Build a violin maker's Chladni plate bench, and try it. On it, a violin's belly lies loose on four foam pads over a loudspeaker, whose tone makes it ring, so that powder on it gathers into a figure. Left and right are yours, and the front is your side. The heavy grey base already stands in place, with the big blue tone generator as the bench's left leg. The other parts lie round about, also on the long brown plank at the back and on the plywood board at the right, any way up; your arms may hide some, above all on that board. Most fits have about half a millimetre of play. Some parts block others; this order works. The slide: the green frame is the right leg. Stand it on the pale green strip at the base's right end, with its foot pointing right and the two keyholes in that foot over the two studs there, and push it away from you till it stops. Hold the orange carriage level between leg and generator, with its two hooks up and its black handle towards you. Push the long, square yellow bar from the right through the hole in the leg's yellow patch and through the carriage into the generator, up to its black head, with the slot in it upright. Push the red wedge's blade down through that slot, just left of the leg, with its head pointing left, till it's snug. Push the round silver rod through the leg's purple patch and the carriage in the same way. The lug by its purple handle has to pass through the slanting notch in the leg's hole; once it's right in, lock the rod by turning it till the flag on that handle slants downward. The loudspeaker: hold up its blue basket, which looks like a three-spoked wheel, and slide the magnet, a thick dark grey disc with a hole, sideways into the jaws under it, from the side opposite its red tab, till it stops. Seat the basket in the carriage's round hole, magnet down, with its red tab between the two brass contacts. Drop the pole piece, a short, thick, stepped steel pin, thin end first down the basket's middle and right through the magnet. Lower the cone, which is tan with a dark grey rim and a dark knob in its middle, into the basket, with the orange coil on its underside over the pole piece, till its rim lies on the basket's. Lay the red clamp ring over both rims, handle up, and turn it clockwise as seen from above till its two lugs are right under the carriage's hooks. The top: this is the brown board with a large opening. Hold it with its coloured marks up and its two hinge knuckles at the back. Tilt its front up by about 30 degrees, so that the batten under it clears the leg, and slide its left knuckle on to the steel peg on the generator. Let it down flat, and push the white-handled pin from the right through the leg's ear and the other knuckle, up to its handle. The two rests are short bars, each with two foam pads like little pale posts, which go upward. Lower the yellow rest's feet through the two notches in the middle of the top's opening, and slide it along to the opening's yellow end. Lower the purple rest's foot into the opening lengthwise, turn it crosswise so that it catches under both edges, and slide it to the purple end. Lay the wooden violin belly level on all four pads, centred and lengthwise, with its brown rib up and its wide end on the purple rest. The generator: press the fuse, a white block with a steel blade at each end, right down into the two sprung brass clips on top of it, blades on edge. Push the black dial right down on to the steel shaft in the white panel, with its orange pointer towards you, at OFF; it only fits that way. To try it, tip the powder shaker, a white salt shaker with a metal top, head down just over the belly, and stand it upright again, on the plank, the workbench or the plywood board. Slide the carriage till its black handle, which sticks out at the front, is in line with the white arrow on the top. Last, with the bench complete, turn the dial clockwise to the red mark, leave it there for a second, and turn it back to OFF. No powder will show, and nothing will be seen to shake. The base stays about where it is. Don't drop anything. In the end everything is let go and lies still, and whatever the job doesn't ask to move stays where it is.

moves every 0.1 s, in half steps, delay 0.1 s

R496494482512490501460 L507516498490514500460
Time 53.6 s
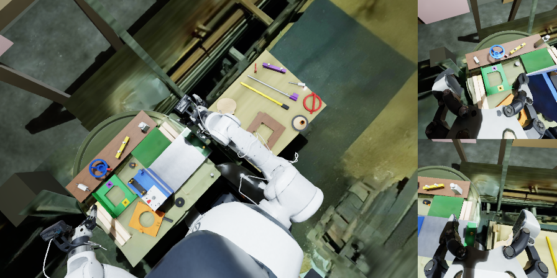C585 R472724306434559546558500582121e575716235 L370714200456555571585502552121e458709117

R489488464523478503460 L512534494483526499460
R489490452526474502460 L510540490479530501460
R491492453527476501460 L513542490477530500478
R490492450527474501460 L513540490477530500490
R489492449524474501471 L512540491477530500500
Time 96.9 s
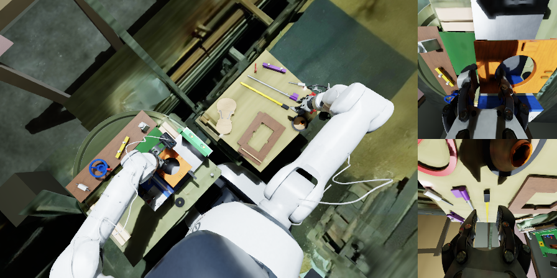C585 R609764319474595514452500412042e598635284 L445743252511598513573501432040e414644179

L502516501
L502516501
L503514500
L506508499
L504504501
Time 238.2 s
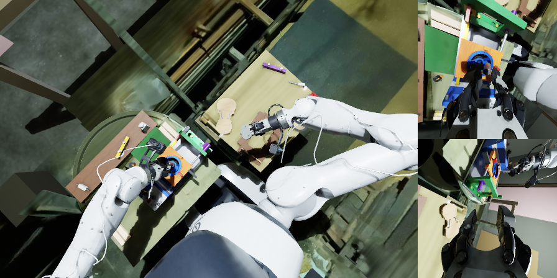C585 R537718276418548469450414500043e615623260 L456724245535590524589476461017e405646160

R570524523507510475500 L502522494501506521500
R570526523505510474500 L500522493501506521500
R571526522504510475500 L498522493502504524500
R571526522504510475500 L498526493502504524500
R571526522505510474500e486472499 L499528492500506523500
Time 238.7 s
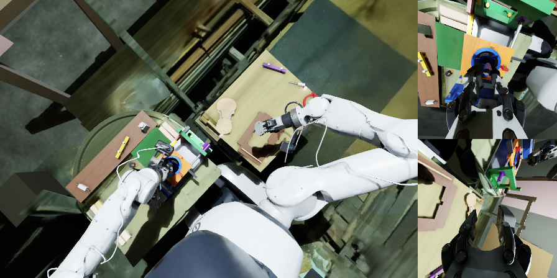C585 R554724281428565477432426502043e614616256 L455730244517595525590495457017e406646164

R571526522507510475500e483474502 L498534496500504513500
R573528520505508474500 L501538498
R571528522505508474500 L498544499
R545516514504506485500 L498528499
R545516514504506485500 L498512499
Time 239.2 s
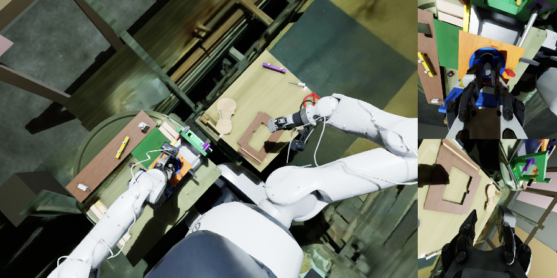C585 R568730285440579484420440504043e612612255 L455738243512596525589501455017e407647167

R559526518504508478500 Le501512498
R571530522504510475500
R546516512504506485500
R546518512504506485500
R559526518504508478500
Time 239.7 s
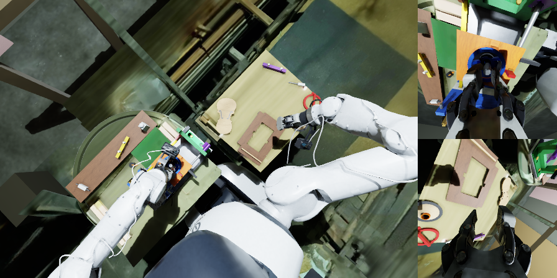C585 R581736289453588490412454507043e610611257 L455739243512596525589501455017e407649167

R570532520504508475500e487500520
R542520511502504484500e489500517
R544520511502506484500
R557526518505508481500
R568532519505508476500
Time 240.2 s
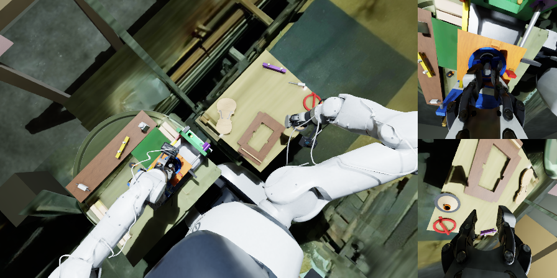C585 R593742293467594495406468512043e609612259 L455739243512596525589501455017e407649166

R544520511502504484500
R544520511502504484500
R559526518504508478500
R562530517504508478500
R543520510502504487500
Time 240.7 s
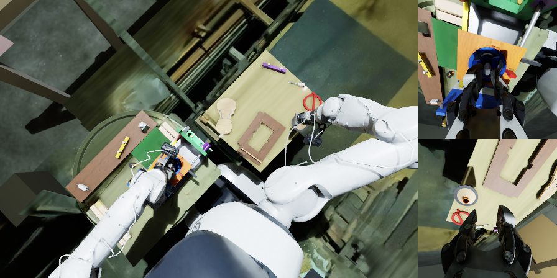C585 R608749297486599500403486517043e609615263 L455739243512596525589501455017e407649166

R537516508501504488500
R539516512502504487500e491510518
R534516511504504488500e491510518
R528512509503504490500
R522508507502502491500
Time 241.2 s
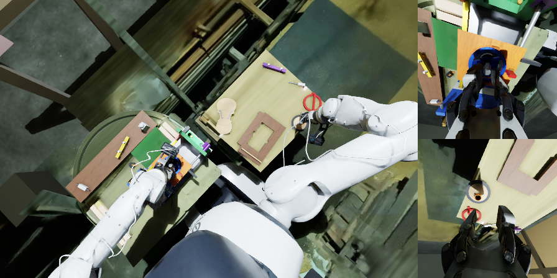C585 R616753298494600502402494520043e608618266 L455739243512596525589501455017e407649166

R520508507500502493500
R517506508
R514506508501502496500
R515504507502502494500
R515506507
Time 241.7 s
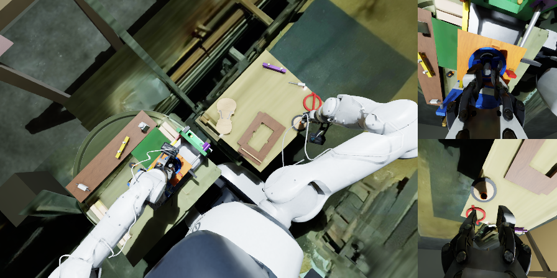C585 R620755299500600502402499522043e608619268 L455739243512596525589501455017e407649166

R514504505502500497500
R509502502
R504500501
hold
hold
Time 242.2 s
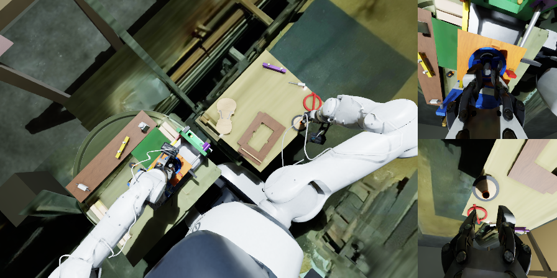C585 R621756300501600503402500522043e608620268 L455739243512596525589501455017e407649167

L500506500500500503500
L500512500
L504514498
L503514500
L503514500
L503512500
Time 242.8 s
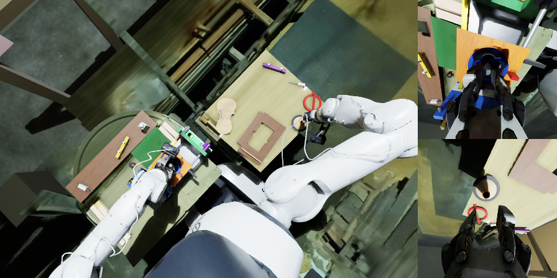C585 R621756300501600503402500522043e608620268 L454741243510596525589502455017e408650167

L503512500
L503508500
L503504500
L504500501
L504500501
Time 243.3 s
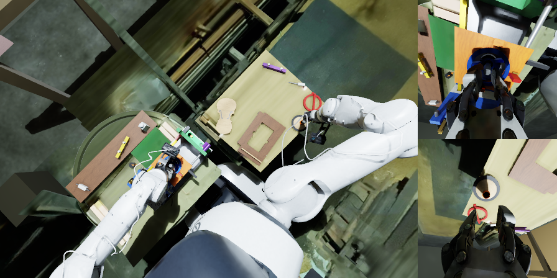C585 R621756300501600503402500522043e608620268 L454743243510596525589502455017e408651167

L504500501
hold
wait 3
L500500500500500500514
L500500500500500500508
hold
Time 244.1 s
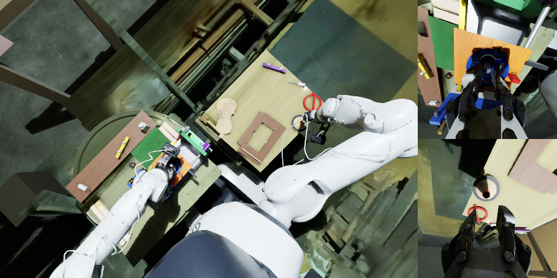C585 R621756300501600503402500522043e608620268 L455743243511596525589502455022e408651167

hold
hold
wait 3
L500476500
L500450500
L498436503
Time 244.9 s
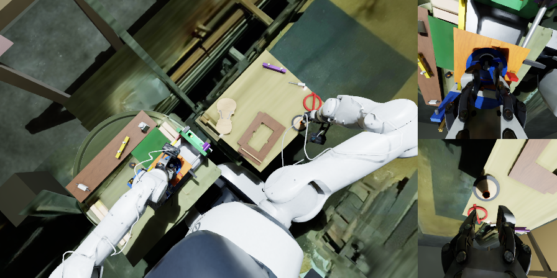C585 R621756300501600503402500522043e608620268 L455739243511596524589501455025e408649167

L498436503
L499460502
L498484503
Le498510496
Le498510496
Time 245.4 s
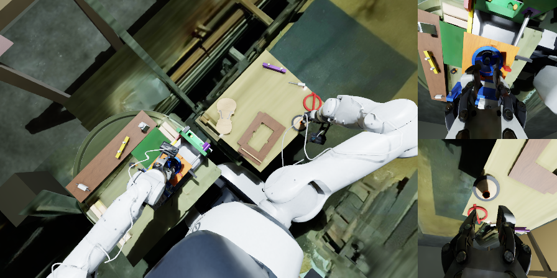C585 R621756300501600503402500522043e608620268 L455731243510596525589502455025e407645166

hold
hold
hold
L498470509499494484514
L500440520500488470514
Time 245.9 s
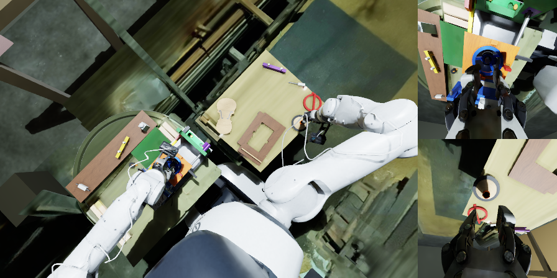C585 R621756300501600503402500522043e608620268 L455730243513596524589499455027e406646165

L490426533501482466510
L491426531501484466500
L491426531500484467500
L493426530498484466500e497518485
L493426530499484464500e498522489
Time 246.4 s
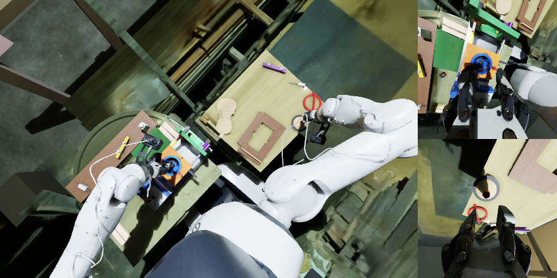C585 R621756300501600503402500522043e608620268 L455709250541587527589468468039e404646160

L494428531501482463500
L493428530501484466500
L494428528501484466500
L494426528499484464500
L492428527499484464500
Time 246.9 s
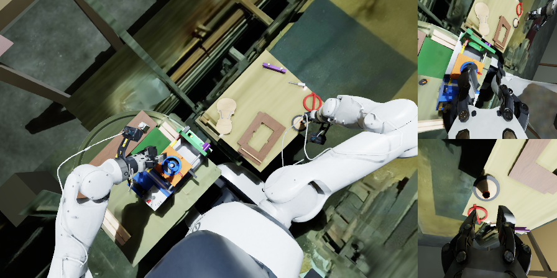C585 R621756300501600503402500522043e608620268 L455692256561572533579442479039e404649158

L493428530499484464500
L495428529498484466500
L497458518500490480500
L498488506
L502502501
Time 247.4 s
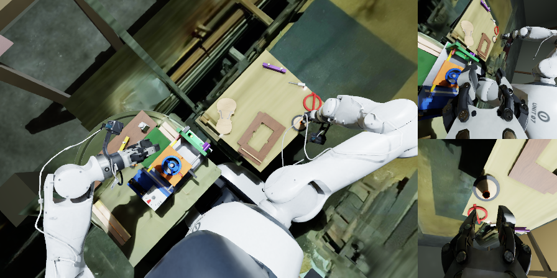C585 R621756300501600503402500522043e608620268 L454677262573555541564424488039e405650159

hold
hold
R501526498500500497505
R504550498500502497505
R501540496
R504532498
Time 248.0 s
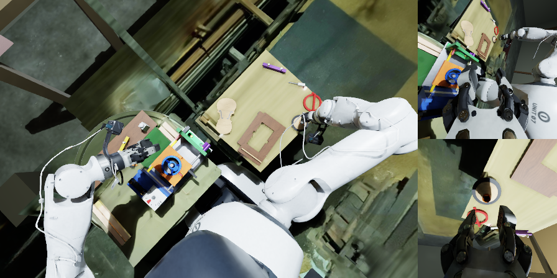C585 R622762299502600502403502522048e608625271 L454678262573555541564424488039e405651159

R503532502
R498534499
R499526502
R500520503
R500516503
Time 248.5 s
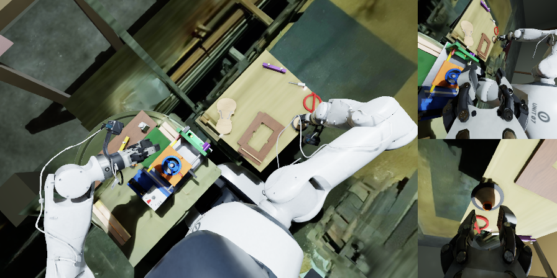C585 R622769300503600503403502523048e608631273 L454678262573555541564424488039e405651159

R500516503
R499512502
R499510502
R500512503
R500512503
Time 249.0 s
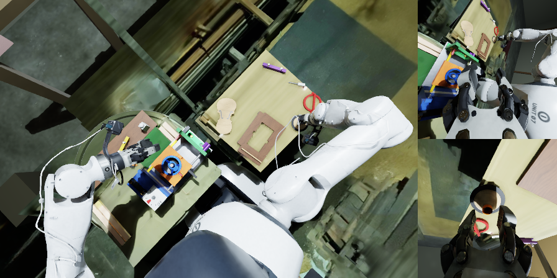C585 R622772300503600503403502523048e608634274 L454678262573555541564424488039e405651159

R499506502502500501494
R499502502502500501494
R500500500500500500488
R500500500500500500488
R499500502500500500488
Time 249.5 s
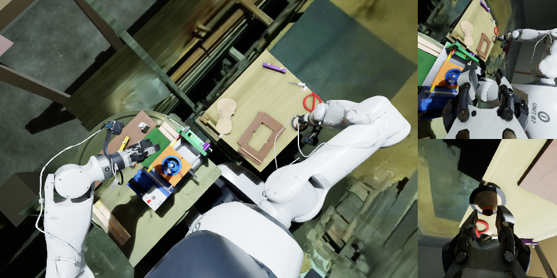C585 R623773300503600503403502522034e608635275 L454678262573555541564424488039e405651159

R497500500500500500488
R497500500500500500488
R497500500500500500488
R499500502502500501488
R496500502502500501494
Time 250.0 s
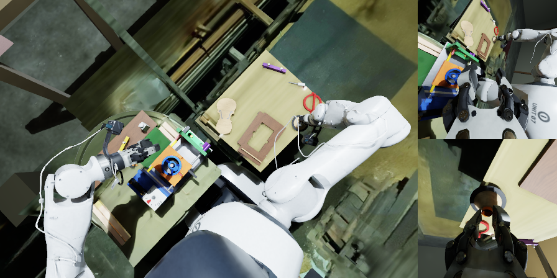C585 R623773300503600503403502522022e608635275 L454678262573555541564424488039e405651159

R497500500500500500494
R497500500499500502494
R497500500499500502504
hold
hold
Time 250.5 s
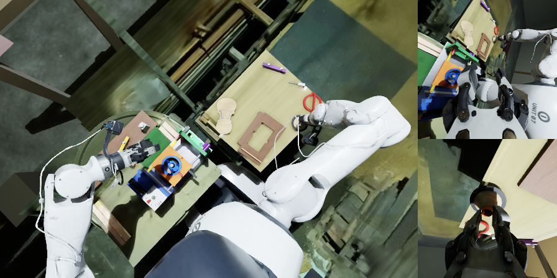C585 R622773300503600503403502522022e608633273 L454678262573555541564424488039e405651159

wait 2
R496470502
R496438502
R471420498500500513500
R440420490499498524500
R418426485496496532500
R408432485494496538500
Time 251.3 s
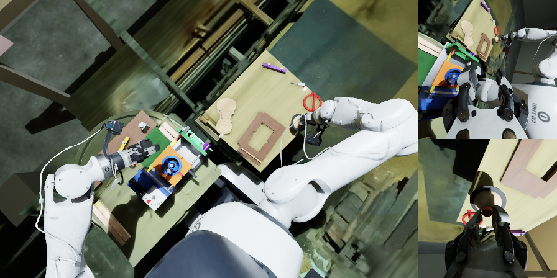C585 R612756297488599500403488521022e608621268 L454678262573555541564424488039e405651159

R404438485494498538500
R404440485492498537500e494470485
R415450486493498532500e493478492
R434460488493498525500
R440464487492498524500
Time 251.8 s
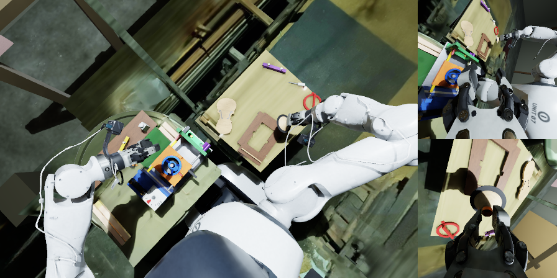C585 R590742293458590493411460522022e608614263 L454678262573555541564424488039e405651159

R461476495496498515500
R459478494496500515500
R443470489494500521500
R433464489493498525500
R459476494496498515500
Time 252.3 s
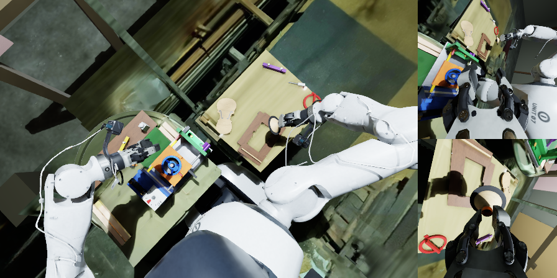C585 R576735291443581487419446524022e609613262 L454678262573555541564424488039e405651159

R456478494496500515500
R442472491491500521500
R431468488492500524500
R455480493496500515500
R454480490495500516500
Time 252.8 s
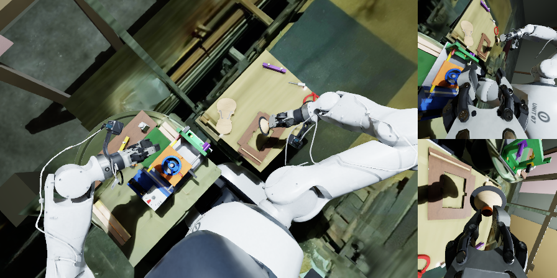C585 R564729289431571484428436527022e610615261 L454678262573555541564424488039e405651159

R440472487493500522500
R428470485491500526500e499510512
R453480492495500516500e497506510
R457484487496500515500
R444476485494502521500
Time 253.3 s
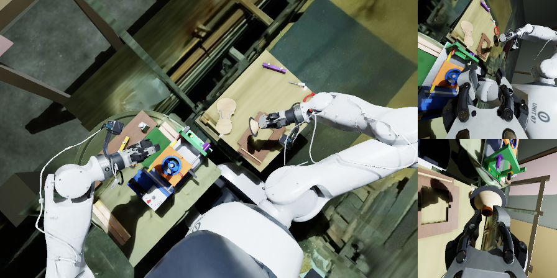C585 R551723287420558481440427531022e610617263 L454678262573555541564424488039e405651159

R431470482491500526500
R456482489493500515500
R454482490495500516500
R440476487496502522500
R429472481495502526500
